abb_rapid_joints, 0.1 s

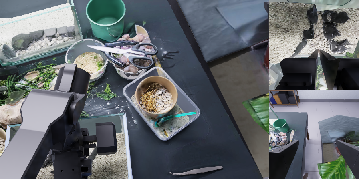R joints 1 70 73 -43 1 1, 355 -307 280, 77 0 -64, -1 -100 0, 86. L joints -29 104 74 -60 -4 165, 291 165 54, 2 6 -100, 23 97 7, 3. Camera 90 96 718, 40 -15 -91, -35 -94 0
T_ROB_R: MoveAbsJ [1.0,69.6,73.0,-42.8,1.0,0.9], vmax, fine, tool0;
T_ROB_R: g_MoveTo 86.0;
T_ROB_L: MoveAbsJ [-28.7,104.5,73.7,-60.1,-3.9,165.0], vmax, fine, tool0;
T_ROB_L: g_MoveTo 3.0;

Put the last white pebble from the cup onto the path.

T_ROB_L: MoveAbsJ [-28.9,104.8,72.7,-58.8,-4.3,164.7], vmax, fine, tool0;
T_ROB_L: g_MoveTo 0.9;
